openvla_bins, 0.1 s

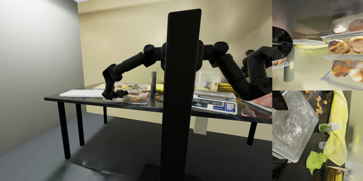R 820 -107 1008, -7 38 92, 100 2 7, 105. L -108 25 1424, 49 -10 86, 5 -99 -15, 0. Camera 391, 1 -98 -21

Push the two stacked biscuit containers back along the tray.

128 128 128 128 128 128 255 130 130 126 128 123 127 0
